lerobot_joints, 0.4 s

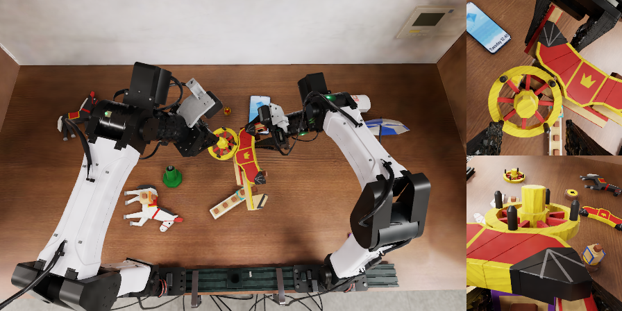R joints 10 104 85 -58 -67 -83, 340 -32 222, -7 92 -39, 99 12 11, 47. L joints -17 86 94 -68 31 27, 307 70 299, 26 -62 -74, -81 -55 18, 44. Camera 14 29 860, 39 -2 -92, -2 -100 1
{"right_j1.pos": 9.7, "right_j2.pos": 104.2, "right_j3.pos": 85.3, "right_j4.pos": -57.8, "right_j5.pos": -66.5, "right_j6.pos": -82.9, "right_grip.pos": 50, "left_j1.pos": -16.8, "left_j2.pos": 85.9, "left_j3.pos": 93.8, "left_j4.pos": -68.0, "left_j5.pos": 31.5, "left_j6.pos": 27.0, "left_grip.pos": 47}

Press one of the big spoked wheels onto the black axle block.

{"right_j1.pos": 9.7, "right_j2.pos": 104.2, "right_j3.pos": 85.3, "right_j4.pos": -57.8, "right_j5.pos": -66.5, "right_j6.pos": -82.9, "right_grip.pos": 1, "left_j1.pos": -22.6, "left_j2.pos": 90.4, "left_j3.pos": 99.4, "left_j4.pos": -73.5, "left_j5.pos": 18.5, "left_j6.pos": 30.8, "left_grip.pos": 48}
